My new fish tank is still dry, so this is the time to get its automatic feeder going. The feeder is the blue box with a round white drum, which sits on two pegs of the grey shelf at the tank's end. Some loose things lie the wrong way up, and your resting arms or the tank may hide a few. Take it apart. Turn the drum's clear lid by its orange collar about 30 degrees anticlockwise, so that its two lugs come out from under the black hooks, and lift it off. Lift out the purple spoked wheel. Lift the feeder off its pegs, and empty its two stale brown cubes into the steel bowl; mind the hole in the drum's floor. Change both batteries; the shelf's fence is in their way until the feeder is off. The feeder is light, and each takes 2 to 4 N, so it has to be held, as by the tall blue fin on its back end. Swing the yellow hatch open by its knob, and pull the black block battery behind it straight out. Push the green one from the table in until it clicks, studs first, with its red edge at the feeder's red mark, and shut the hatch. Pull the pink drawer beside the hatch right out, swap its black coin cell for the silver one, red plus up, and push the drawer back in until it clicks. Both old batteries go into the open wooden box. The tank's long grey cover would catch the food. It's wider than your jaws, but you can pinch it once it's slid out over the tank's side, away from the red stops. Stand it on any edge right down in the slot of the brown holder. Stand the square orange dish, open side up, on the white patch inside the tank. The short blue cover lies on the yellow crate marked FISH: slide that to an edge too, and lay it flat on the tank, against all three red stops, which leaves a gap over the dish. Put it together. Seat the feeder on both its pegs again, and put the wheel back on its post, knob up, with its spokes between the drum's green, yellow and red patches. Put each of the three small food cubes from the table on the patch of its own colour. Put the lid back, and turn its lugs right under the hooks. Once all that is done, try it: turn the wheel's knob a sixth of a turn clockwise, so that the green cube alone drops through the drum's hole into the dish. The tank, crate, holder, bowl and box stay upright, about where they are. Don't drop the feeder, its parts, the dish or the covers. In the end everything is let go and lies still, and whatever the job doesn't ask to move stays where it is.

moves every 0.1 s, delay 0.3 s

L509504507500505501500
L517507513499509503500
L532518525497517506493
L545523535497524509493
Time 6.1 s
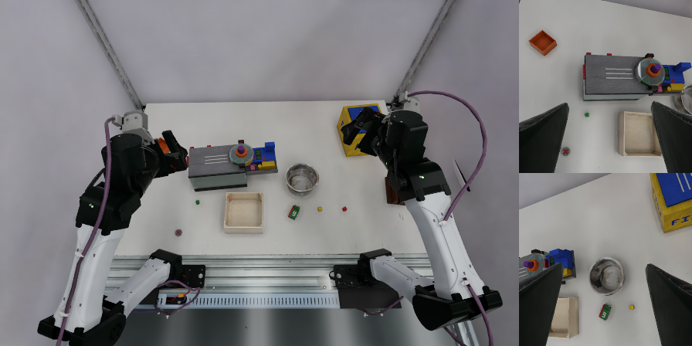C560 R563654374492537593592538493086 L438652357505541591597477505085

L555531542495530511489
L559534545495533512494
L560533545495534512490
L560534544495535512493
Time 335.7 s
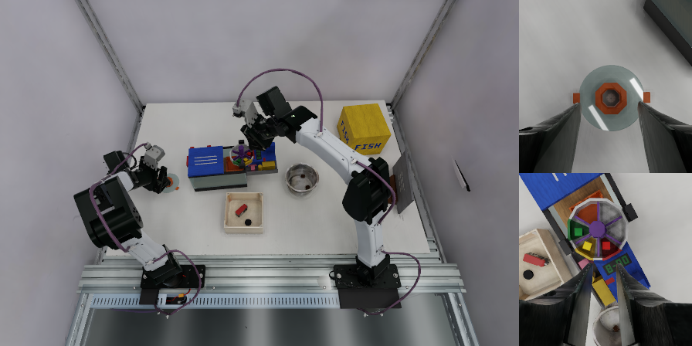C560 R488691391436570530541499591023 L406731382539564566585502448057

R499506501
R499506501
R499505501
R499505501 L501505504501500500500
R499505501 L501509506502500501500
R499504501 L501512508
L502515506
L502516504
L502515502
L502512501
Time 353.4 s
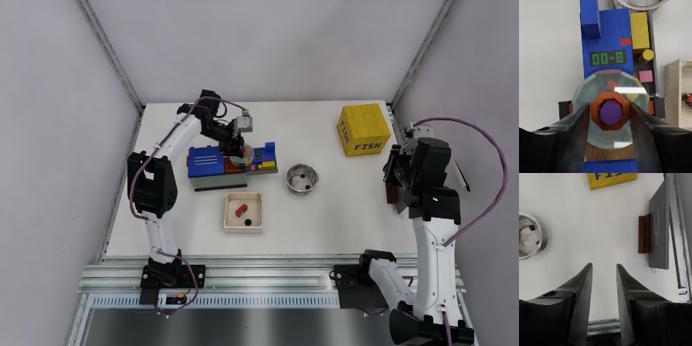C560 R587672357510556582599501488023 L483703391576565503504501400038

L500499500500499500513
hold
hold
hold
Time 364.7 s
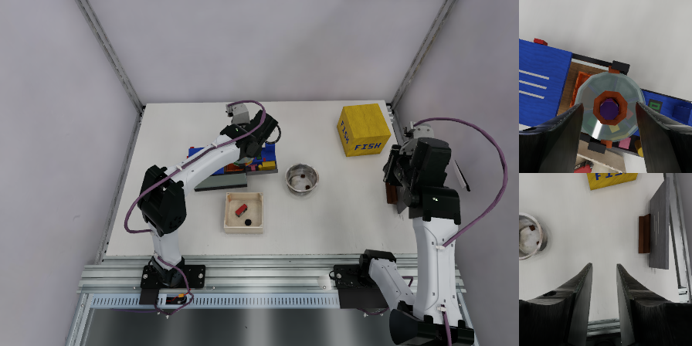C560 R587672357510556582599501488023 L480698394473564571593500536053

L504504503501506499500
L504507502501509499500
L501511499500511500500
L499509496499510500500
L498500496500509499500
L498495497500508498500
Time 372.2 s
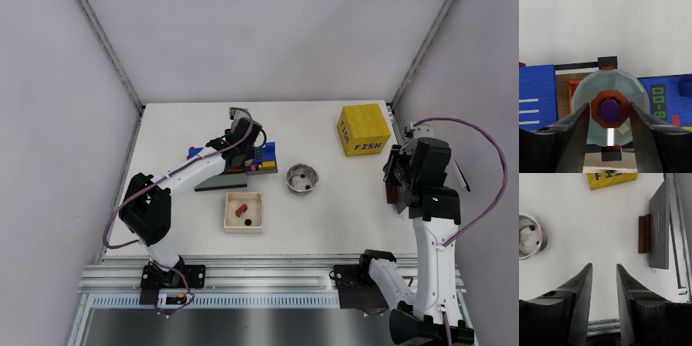C560 R587672357510556582599501488023 L480702394497564577600500504040

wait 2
L499495499499498501500
L497491498499496501500
L497489498498495501500
L496493497497495501500
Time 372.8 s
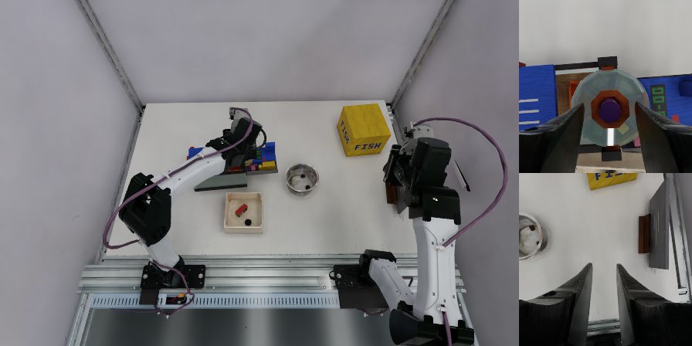C560 R587672357510556582599501488023 L480702394497564577600500504051

L497498496497496502500
L498501496497497502500
L498506495496498502500
L499509495496499502500
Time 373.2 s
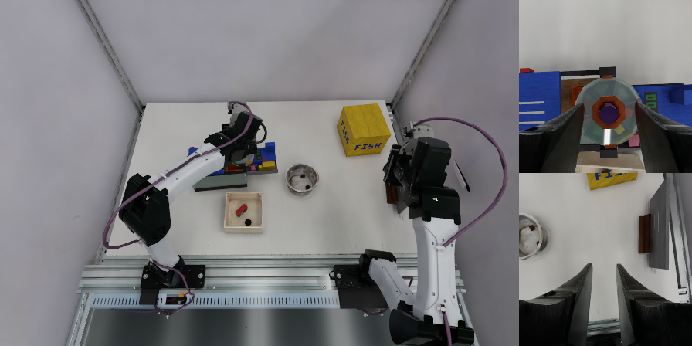C560 R587672357510556582599501488023 L480695396495562578600498508051

L500510495496499502500
L500511495496499502500
L500511495496499502500
L500511495496499502500
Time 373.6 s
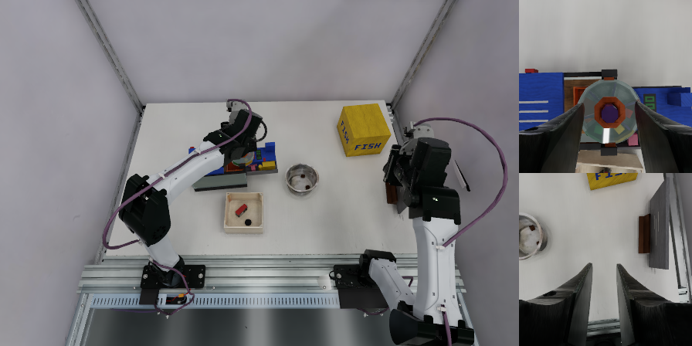C560 R587672357510556582599501488023 L480694396494562578600498509051

L500510496497499502500
L500509498497500502500
L500507499
L500504500
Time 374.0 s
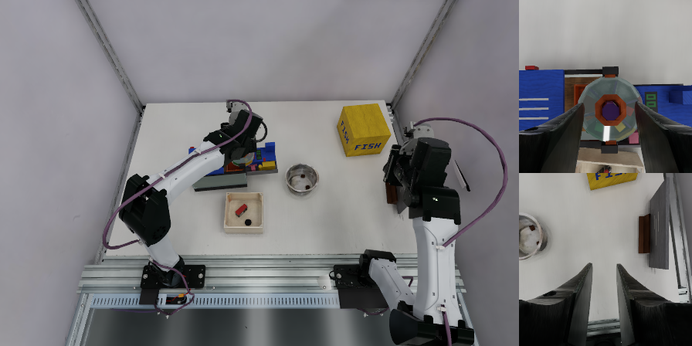C560 R587672357510556582599501488023 L480695395493563578600498510051

hold
hold
hold
hold
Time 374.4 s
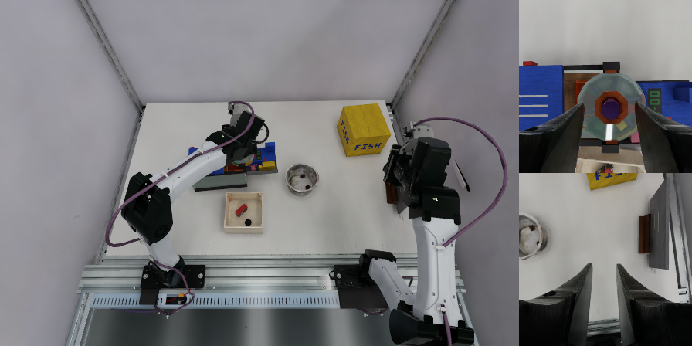C560 R587672357510556582599501488023 L480697394492565576599500510051

hold
L500499500500500499491
L501499500500500499491
L501499500501500499484
L501499500500500499490
L501500500500500499483
L502500500500500499489
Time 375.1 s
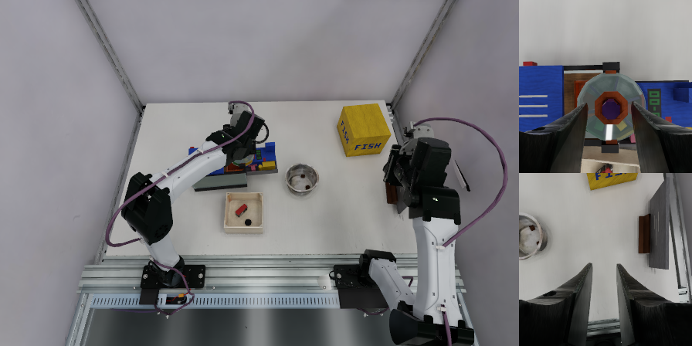C560 R587672357510556582599501488023 L480697394492565576599500510042

L501500500500500500488
L502499500500500500494
L501500500
hold
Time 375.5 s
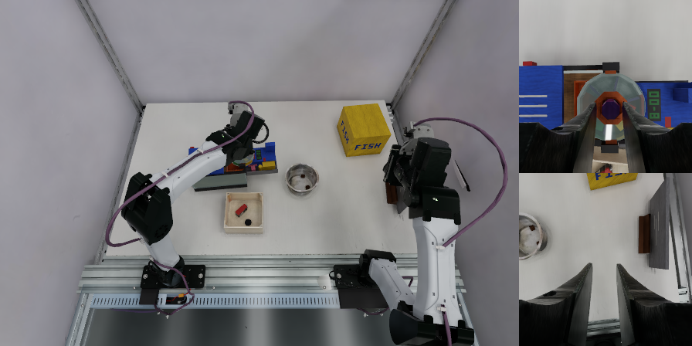C560 R587672357510556582599501488023 L480697395492565576599500510023

hold
hold
L501502500500500500494
L500501500500500500494
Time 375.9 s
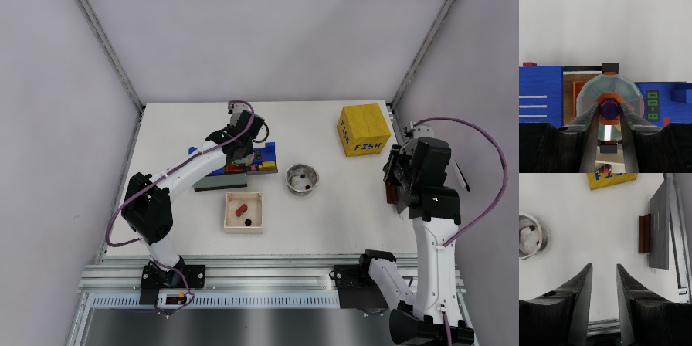C560 R587672357510556582599501488023 L480696395492564576599500510019

L500502500500500500495
L500501500500500500495
hold
L500501500500500500490
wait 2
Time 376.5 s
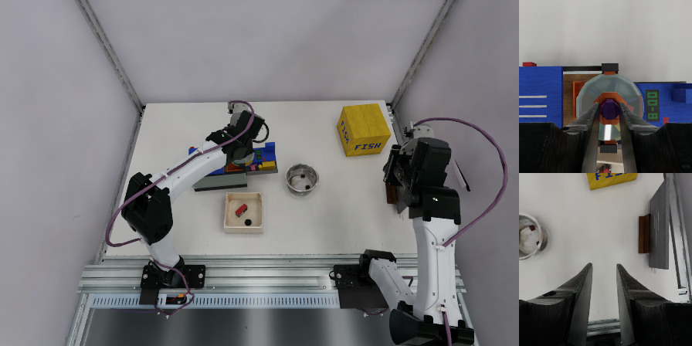C560 R587672357510556582599501488023 L480696395492564576599500510017

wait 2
L499502499500498501490
L497502499500495501490
L497502499499493501490
L497502499499492501490
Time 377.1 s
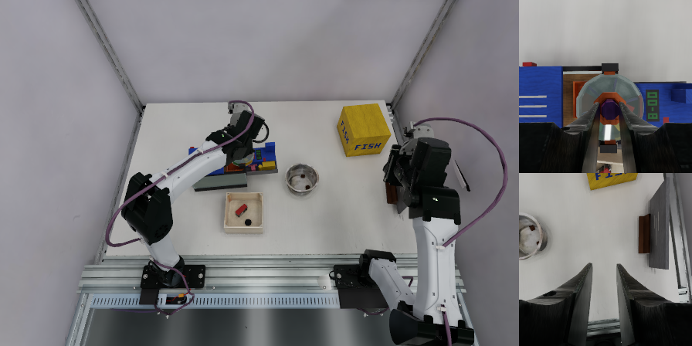C560 R587672357510556582599501488023 L480696395492564576599500510017

L497502499498492501490
L497502498499492500490
L497502498499492500490
L497502498499492500490
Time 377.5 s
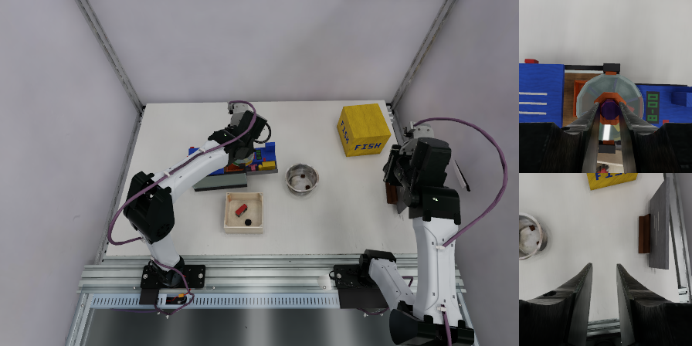C560 R587672357510556582599501488023 L480696395488564576599500515017

L497502498498492501490
L497502498498492501490
L497502498498492501490
L497501498499492500490
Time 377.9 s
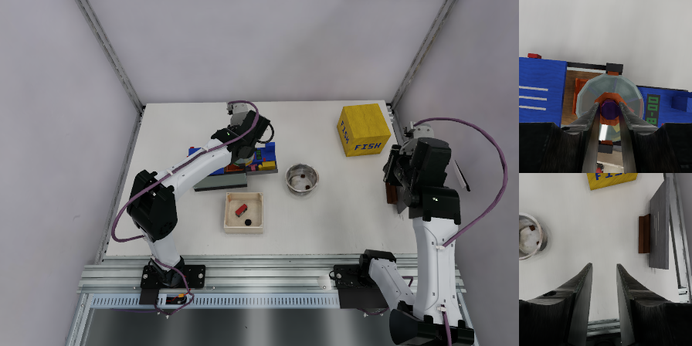C560 R587672357510556582599501488023 L480696395483564575598500522017

L499501499499494500490
L500501499499495500490
L500501500499496500490
hold
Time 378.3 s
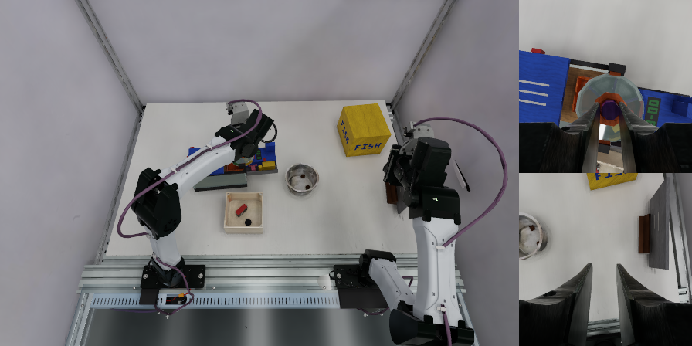C560 R587672357510556582599501488023 L480696395478564574596500529017

hold
hold
hold
hold
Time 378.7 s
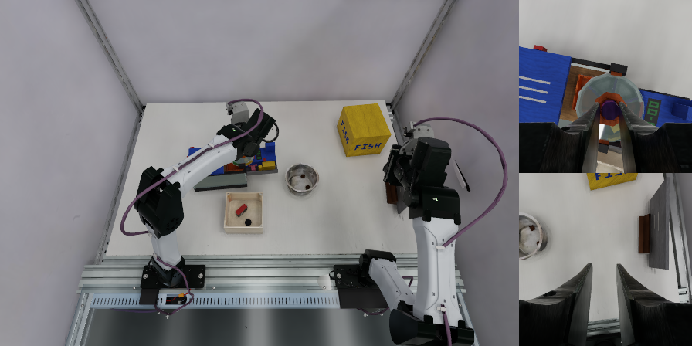C560 R587672357510556582599501488023 L480696395476564573595500532017

L500502500
L502502501500501499490
L504502502501502498490
L506501502501508498490
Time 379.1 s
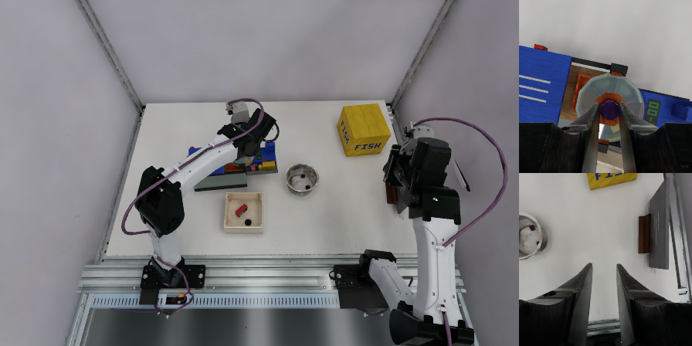C560 R587672357510556582599501488023 L480696395475564572595500533017

L508501503501514498490
L509501502501519498490
L509501502501523497490
L510501501500526497490
L510501500499528497490
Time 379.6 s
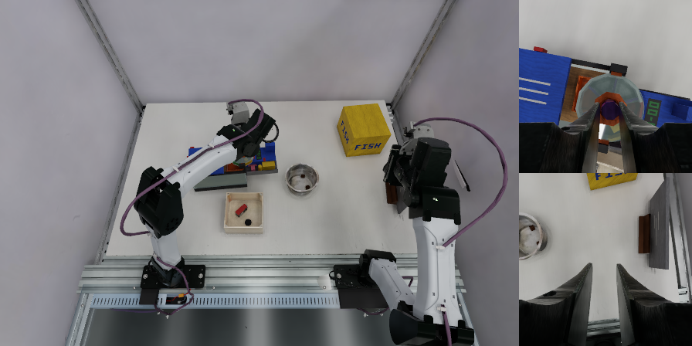C560 R587672357510556582599501488023 L480696395477563574596501529017

L510501499499528498490
L510501499499528498490
L510501498500528498490
L510502497500529498490
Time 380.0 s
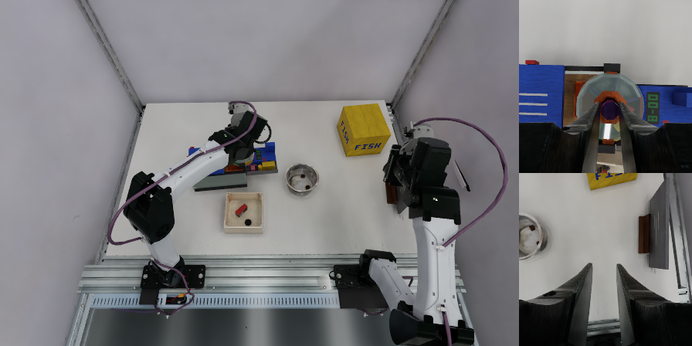C560 R587672357510556582599501488023 L480696395491563577599500512017

L510502496500529499490
L509502496500530499490
L509502495500529499490
L509502495500530499490
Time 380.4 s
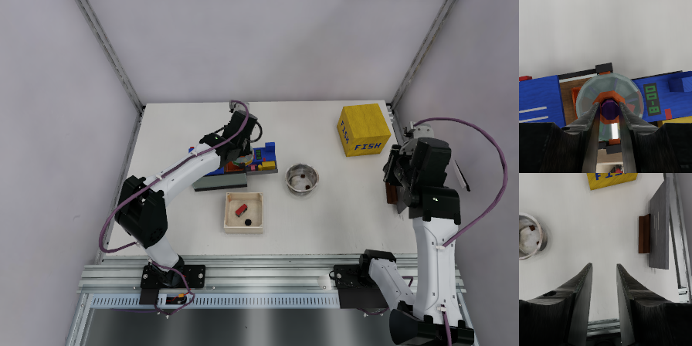C560 R587672357510556582599501488023 L481696395508564576599500489017

L509502494501529499490
L508503493501529499490
L508503493501529499490
L507503493501529499490
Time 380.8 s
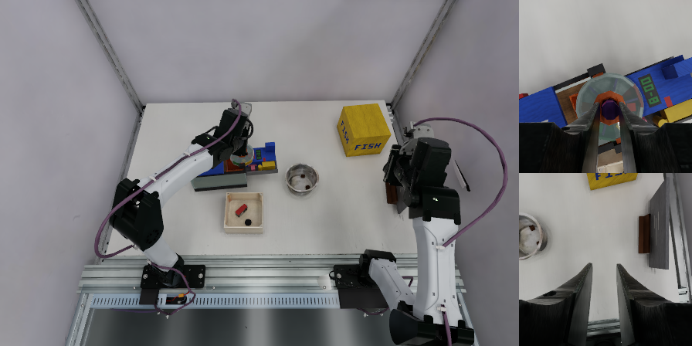C560 R587672357510556582599501488023 L481696395522565573596500471017

L506503493501526499490
L505503493501524500490
L504503495502520500490
L503503496502516500490
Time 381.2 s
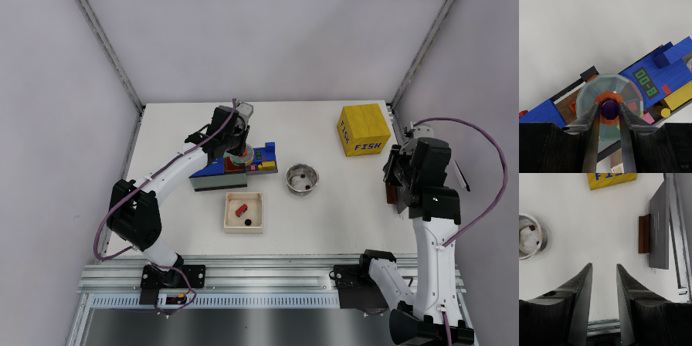C560 R587672357510556582599501488023 L482696394536565567588500453017

L502503496501512500490
L502503497501509500490
L501503497501507500490
L501503497501507500490
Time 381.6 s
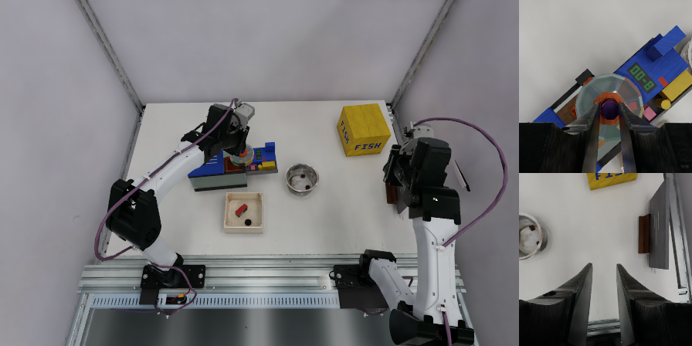C560 R587672357510556582599501488023 L482696394544565562581500442017

L501503497501506500490
L501503497501505499490
L501503498500504499490
L501503498
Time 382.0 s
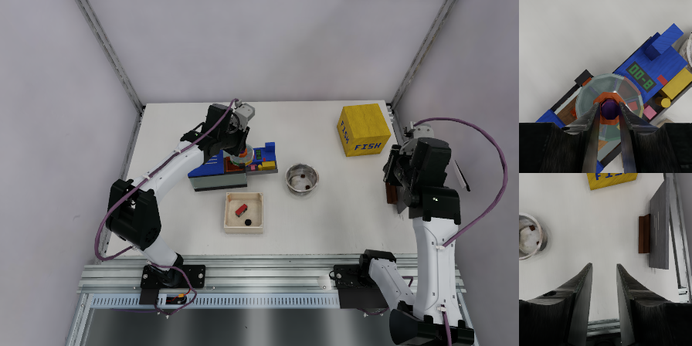C560 R587672357510556582599501488023 L482696394546565561580501439017

L500503498
L500503499
L499503499
L499503499
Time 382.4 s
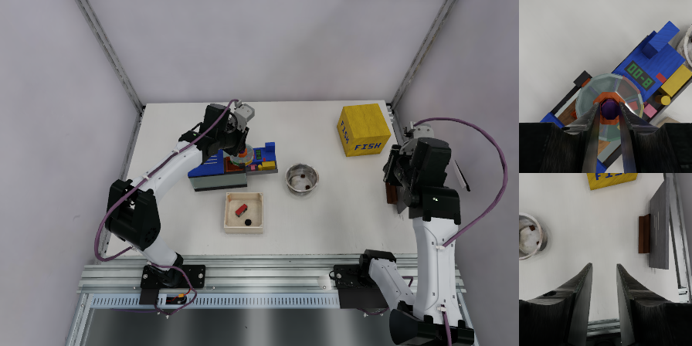C560 R587672357510556582599501488023 L482696394549564559577500436017

L499503499
L500503499499499501527
L499503499499499501527
L499502499499499501523
L500497501
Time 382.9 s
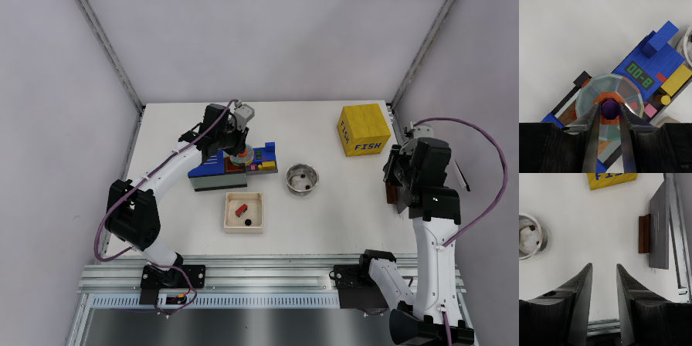C560 R587672357510556582599501488023 L482696393549564559577501436020

L500494502
L500494502
L500495502
L499486499
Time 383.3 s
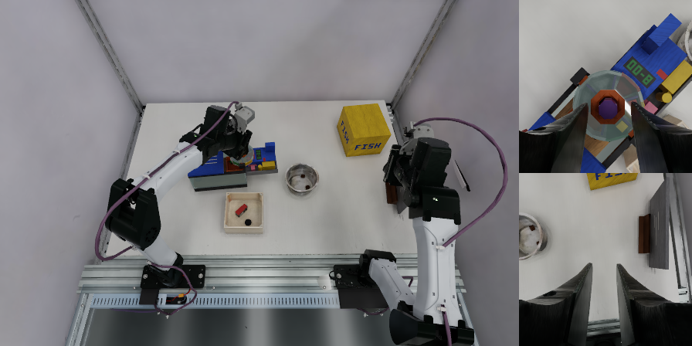C560 R587672357510556582599501488023 L482698393549565558576500435042

L498477497499498501500
L487469495501497500507
L476464493503495499507
L452473484504491498518
L433476478505488497514
L427484475504488497519
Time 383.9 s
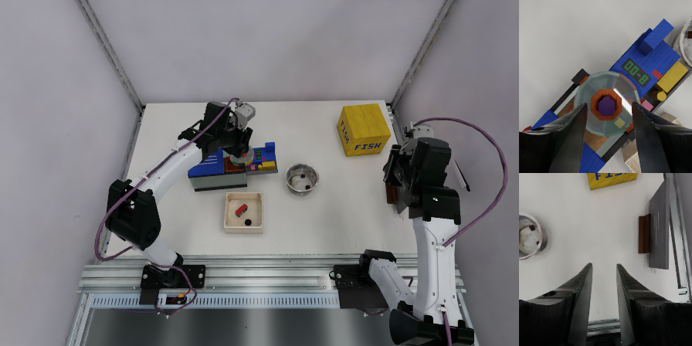C560 R587672357510556582599501488023 L482695392549566557576500435046

L435491476503490498510
L455497481502494499511
L467503483501497499505
L477503486500498499506
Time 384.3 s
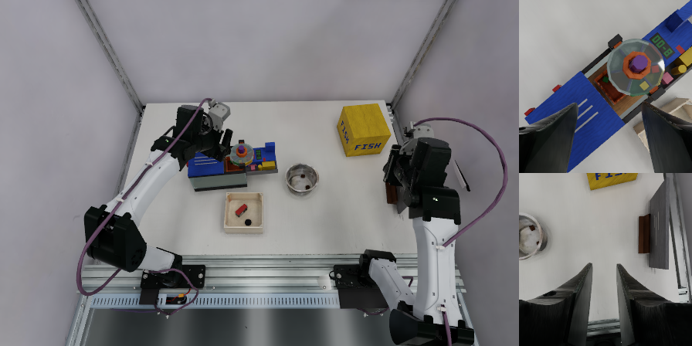C560 R587672357510556582599501488023 L464687387542562566584501446067

L482501489
L487499491501499499500
L489500492
L492501493
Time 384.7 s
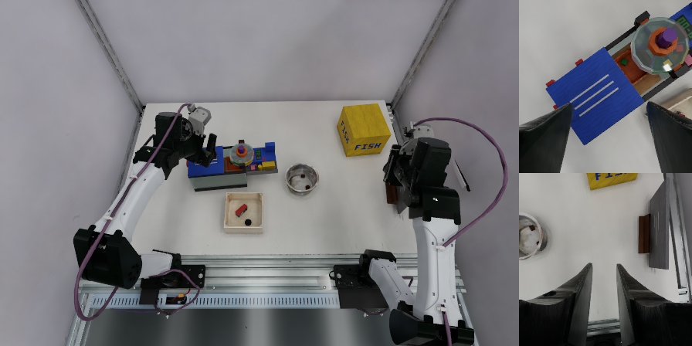C560 R587672357510556582599501488023 L453687383538561569588501452076

L494500494
L497500495
L497500495
L497500495
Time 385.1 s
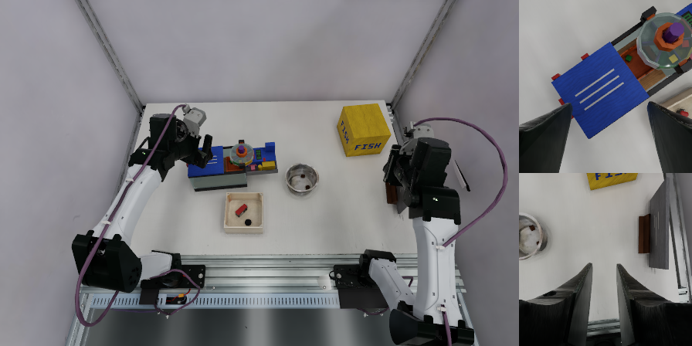C560 R587672357510556582599501488023 L450687382537561570588501453077

L497500495
L498500496
L499500497
hold
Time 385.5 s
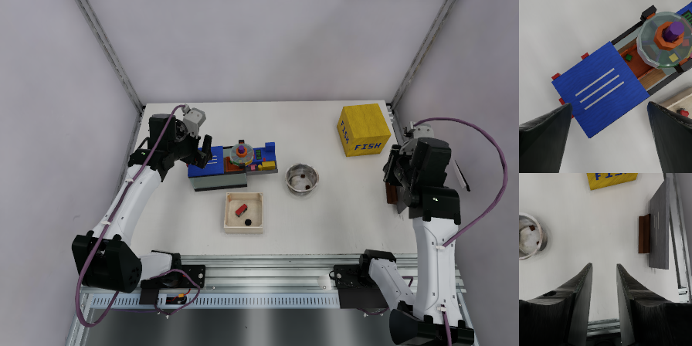C560 R587672357510556582599501488023 L450687382538561570588501452077

hold
hold
hold
hold
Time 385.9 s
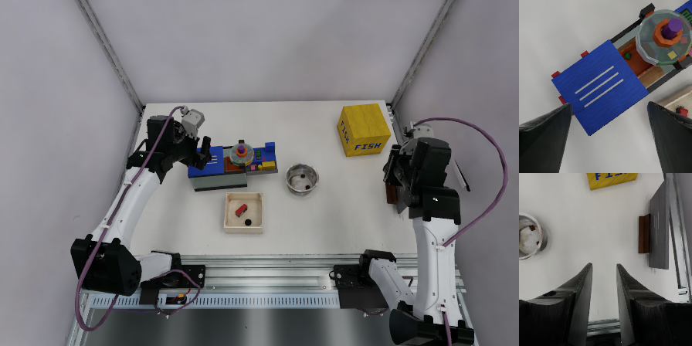C560 R587672357510556582599501488023 L450687381538560570588501452077

hold
hold
hold
hold
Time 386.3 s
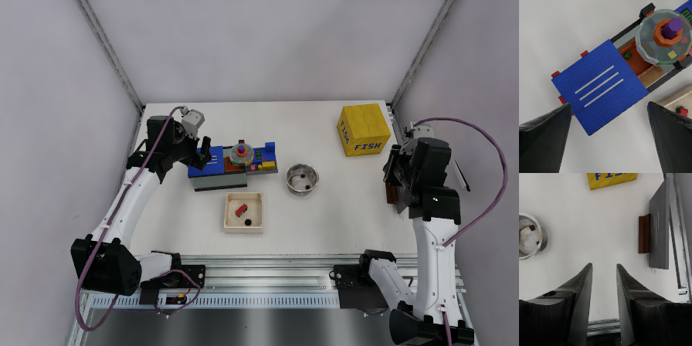C560 R587672357510556582599501488023 L450687381538560570588500452077

hold
hold
hold
hold
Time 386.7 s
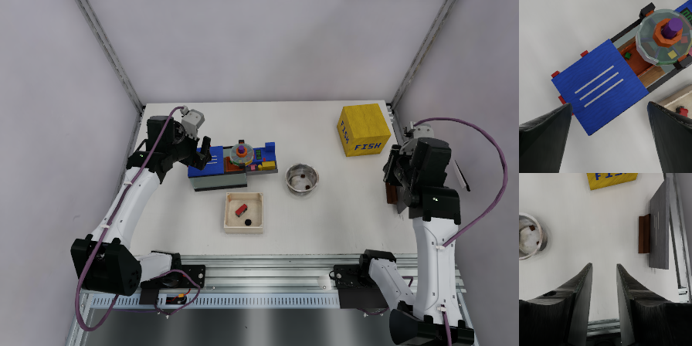C560 R587672357510556582599501488023 L450687381538560570588500452077

hold
hold
